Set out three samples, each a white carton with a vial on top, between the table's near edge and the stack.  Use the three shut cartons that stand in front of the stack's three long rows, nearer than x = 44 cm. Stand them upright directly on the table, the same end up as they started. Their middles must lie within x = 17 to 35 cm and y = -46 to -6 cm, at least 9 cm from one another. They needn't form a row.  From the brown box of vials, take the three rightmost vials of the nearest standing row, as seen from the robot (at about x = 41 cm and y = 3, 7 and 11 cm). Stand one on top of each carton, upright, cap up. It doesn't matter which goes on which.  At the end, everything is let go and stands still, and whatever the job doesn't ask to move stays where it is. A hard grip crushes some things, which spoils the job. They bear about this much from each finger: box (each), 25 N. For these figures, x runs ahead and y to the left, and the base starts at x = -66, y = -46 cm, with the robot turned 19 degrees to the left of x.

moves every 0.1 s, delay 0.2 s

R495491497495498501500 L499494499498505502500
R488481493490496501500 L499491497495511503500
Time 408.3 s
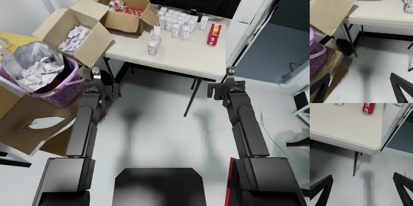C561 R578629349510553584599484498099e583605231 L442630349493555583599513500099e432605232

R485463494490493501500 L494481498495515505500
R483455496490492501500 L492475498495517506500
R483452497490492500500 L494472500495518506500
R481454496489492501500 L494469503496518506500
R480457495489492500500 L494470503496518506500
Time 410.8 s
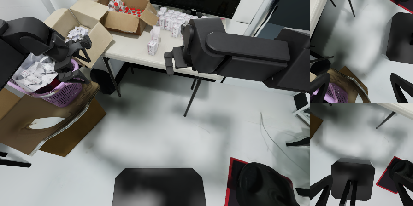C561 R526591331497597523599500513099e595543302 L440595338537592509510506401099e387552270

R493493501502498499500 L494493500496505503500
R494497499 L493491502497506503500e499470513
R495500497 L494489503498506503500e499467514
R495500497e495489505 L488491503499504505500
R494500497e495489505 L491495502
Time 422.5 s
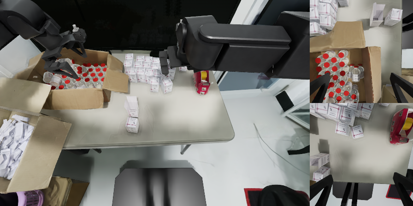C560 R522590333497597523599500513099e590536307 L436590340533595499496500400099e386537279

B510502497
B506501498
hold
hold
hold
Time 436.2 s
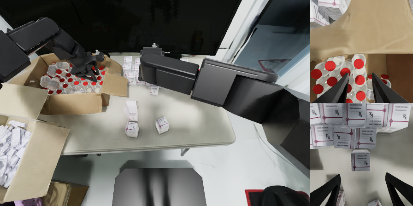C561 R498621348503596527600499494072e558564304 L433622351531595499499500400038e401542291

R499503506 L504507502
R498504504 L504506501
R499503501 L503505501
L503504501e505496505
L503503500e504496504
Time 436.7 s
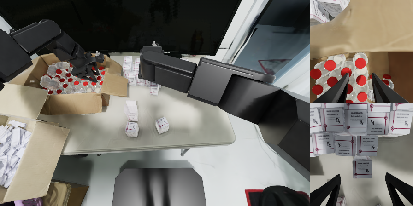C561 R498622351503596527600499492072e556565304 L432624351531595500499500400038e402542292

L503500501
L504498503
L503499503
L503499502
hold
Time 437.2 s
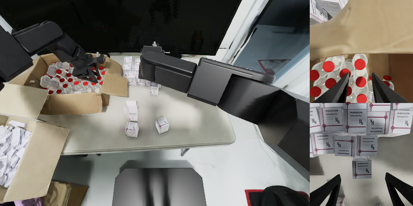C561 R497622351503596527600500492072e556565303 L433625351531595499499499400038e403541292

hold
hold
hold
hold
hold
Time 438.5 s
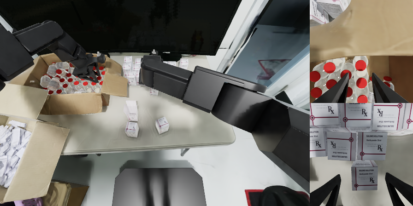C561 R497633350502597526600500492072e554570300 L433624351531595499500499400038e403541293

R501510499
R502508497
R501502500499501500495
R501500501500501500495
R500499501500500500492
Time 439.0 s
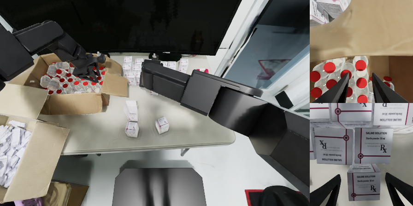C561 R497637351502597526600500492072e553572299 L433624351531595499500499400038e403541293

R500499501500500500492
R500499501500500499492
R501499501500500499492
R500498501501500500492
R500498501501500500492
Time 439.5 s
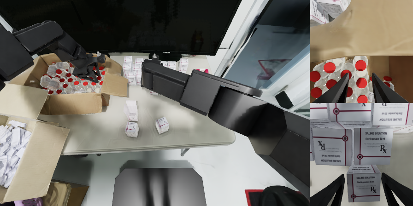C561 R497637351502597526600500492057e553572299 L433624351531595499500499400038e403541293

R501499501500500500492
R501499501500500500492
R501499501500500500492
R501499501500500500492
R501499501500500500492
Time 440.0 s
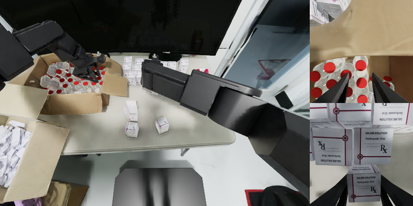C561 R497637351502597526600500491042e553572299 L433624351531595499500499400038e403541293

R501499501500500500492
R501499501501500500495
R501499501501500500495
R500491498500500500506
R500482497
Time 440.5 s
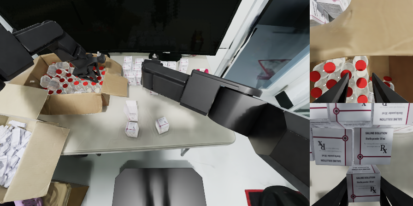C561 R497637351502597526600500491040e553572299 L433624351531595499500499400038e403541293

R499478497
R504478499
R504487499
R502494502
R503497504
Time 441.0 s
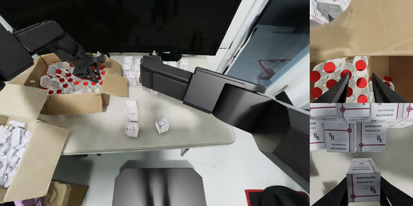C561 R496630347501597524600501491040e555570300 L433624351531595499500499400038e403541293

R504497504
R503497503
R503497504
R503497503
R503498502
R502499501
hold
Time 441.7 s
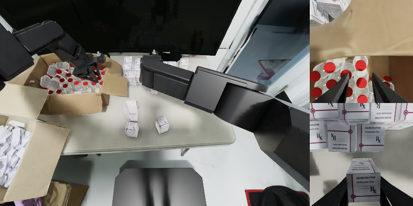C561 R497629348502597526600500491040e556569300 L433624351531595499500499400038e403541293

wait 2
R501500490500497500500
R503500479500494500500
R505502467499491500500 L502503499
R505505459499489500500 L504506499
R503508454498488501500 L506508498
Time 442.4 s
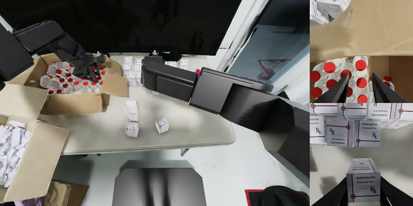C561 R499627344501596527600499497040e560570300 L433624352531595499500500400038e403541293

R501516461497491501500 L507516496
R501521472498495501500 L506522495
R500522482e502521483 L502529492
R500521487e500519485 L499531491498500502500
R500517491497502501500 L497522493
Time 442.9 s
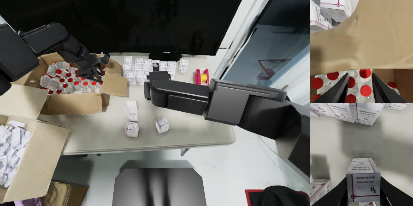C561 R501632332498596529599499511040e567574297 L437629353532595501499501400038e406543294

R500510496 L497514492e504501502
R499506496498501500527 L497508494498500501495e502499502
R499506495497501500527 L496505495498501501495
R499506495498501500519 L497500502500500501492
R499506496 L499499502501500501492
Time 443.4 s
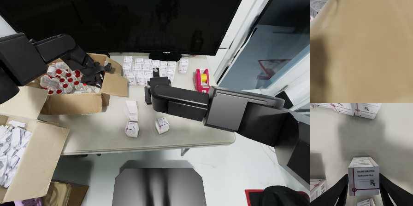C561 R501635330498596528599499510062e567577294 L436635351531595499500499400033e408545295

R499505495 L500499501500500500492
R498504496 L501499499500500499492
R497501498 L499500500500500500492
R497500499 L499500499500500500492
R497499498 L499501499500500500492
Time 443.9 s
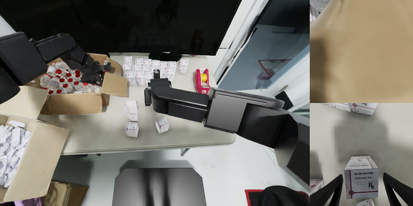C561 R502637330499596526600499509065e567578294 L436635351531595499500500400021e408545295

L499501498500500500495
L498501498500500500506
R499490500 L500492499
R499480500 L499484499
R502471502 L500476500
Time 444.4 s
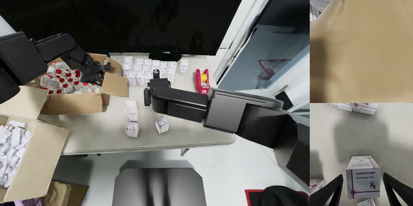C561 R502637329499597525600499508065e568577294 L436635351530595499500499400021e408544295

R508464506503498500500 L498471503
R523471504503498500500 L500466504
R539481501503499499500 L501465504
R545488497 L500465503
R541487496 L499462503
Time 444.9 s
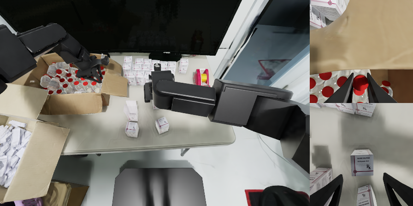C561 R506626327497597524600501509065e573572297 L436623350530595498500498400021e403540293

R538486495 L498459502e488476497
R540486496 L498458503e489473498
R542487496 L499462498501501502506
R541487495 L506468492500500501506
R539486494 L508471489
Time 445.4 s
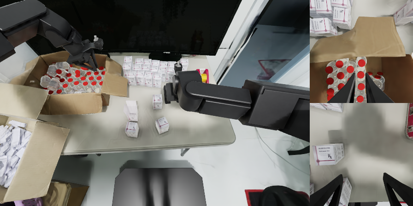C561 R524622324498597525600500509065e590569293 L437605351532595499501498400016e398532291

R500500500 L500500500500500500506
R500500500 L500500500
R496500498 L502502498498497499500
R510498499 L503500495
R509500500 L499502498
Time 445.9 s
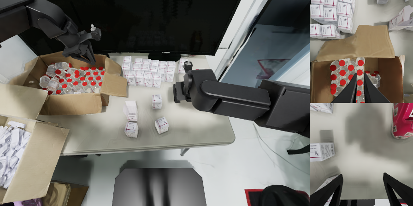C561 R529620324497597526599501510065e596567291 L439599350533595499503498400010e396528290

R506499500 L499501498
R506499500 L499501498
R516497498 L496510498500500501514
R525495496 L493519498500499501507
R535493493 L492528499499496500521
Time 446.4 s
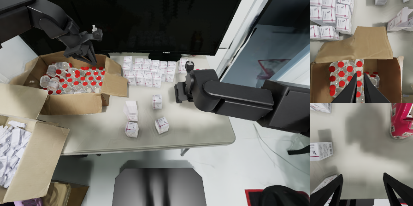C561 R531619323498597526600500510065e600565289 L439600350530595500502499400015e396529290

R536492491 L490535499499495501516
R534492491 L489534500499495501511
R522494495 L496522500499497500500
R517494495 L501518501
R515495495e515488492 L502517502
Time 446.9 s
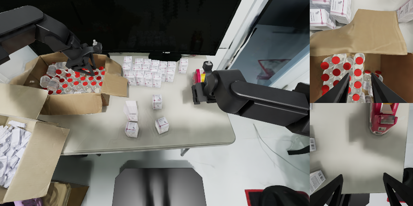C561 R547617321499597526600499509065e612561283 L434613349528596501507499400035e396534289

R520495496e517486491 L501520499
R518494499 L500518499
R512493500 L501514500
R509494500 L502511501
R509494501 L502511500
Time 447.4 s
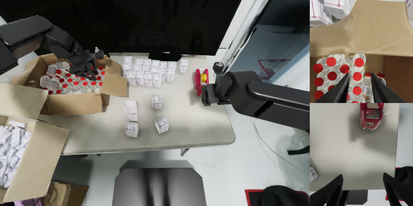C561 R554616319498597525600499509065e619558279 L433619349529596502507500400035e398537290

R509495500 L501511500
R509496499 L501511500
R507497498 L501510499
R505498498 L502508499
R503498498 L502507499
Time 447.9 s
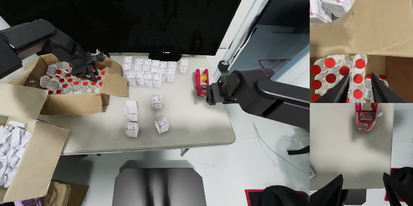C561 R557614319498597526600499509065e621556277 L433622350529596502507500400035e399538290

R503499499 L503506499
R502500499 L502506499
L502505499
L502505499
L502504498
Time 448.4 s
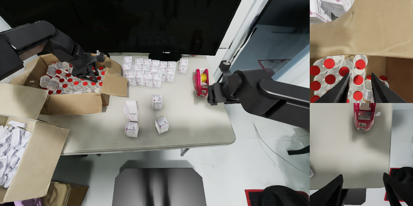C561 R558614319498597526600499509065e622556276 L433623350529596502507500400035e399539290

L501502499
hold
hold
hold
hold
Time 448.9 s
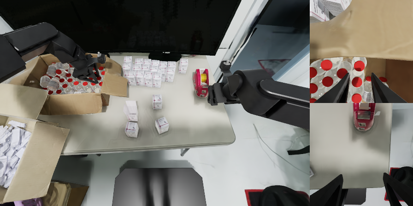C561 R558614318498597526600499509065e622556276 L434624349529596501507499400035e400540291

L503508500
L505515500500499499500
L505514497
L501513497
L498511500
L499513499
L500511497
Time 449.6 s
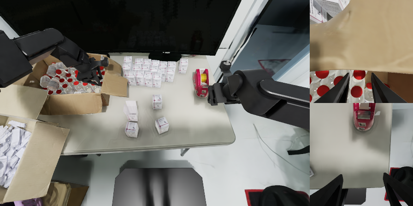C561 R558614318498597526600499509065e622556276 L435629350531595502508500400035e402542291

L499509497
L498508499
L498509498
L498511497
L498509498
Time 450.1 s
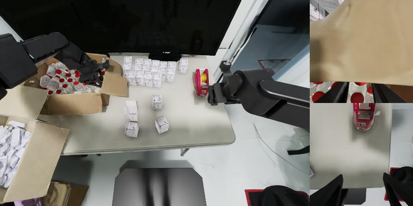C561 R558614318498597526600499509065e622556276 L436633350531595502508500400035e404544292

L499506498
L498504498
L498503498500500501495
L498503498500500501495
L499502498500501500492
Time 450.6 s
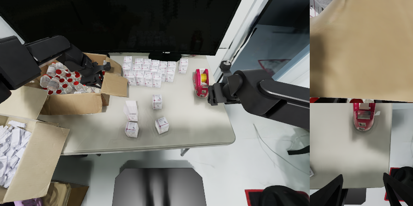C561 R558614318498597526600499509065e622556276 L436635350530595502508500400034e405545293

L499501498500501500492
L498501498500500501492
L500500499500500500492
L499500499500500500492
L499500499500500500492
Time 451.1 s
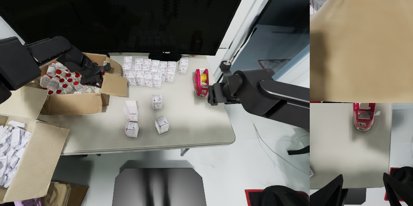C561 R558614318498597526600499509065e622556276 L435635350530595502508500400023e405545293

L498501498499500500492
L499501498499500500495
L498501499500500500495
L499501499500500500506
L499501498
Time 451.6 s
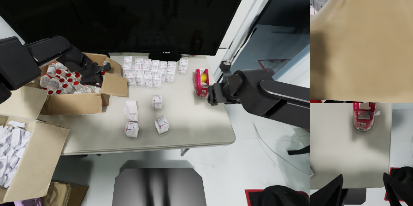C561 R558614318498597526600499509065e622556276 L436635350530595502508500400021e405545293

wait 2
L499492499
L499484499
L499475501
L499468505
L502464508503500498500
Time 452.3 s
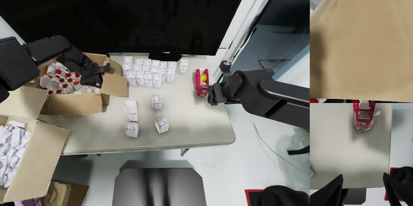C561 R558614318498597526600499509065e622556276 L435633347529596500509497400021e403544292

L502459511504501498500
L502446512504501498500
L501436511504500499500
L501430511505500499500
L504430507504501499500
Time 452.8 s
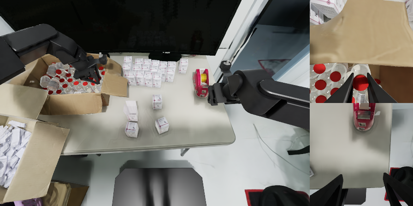C561 R558614318498597526600499509065e622556276 L435618347529596498509496401021e397538289

L514452495504501500500
L523472486504501500500
L529484475501503499500
L531488475
L531490475502501499500
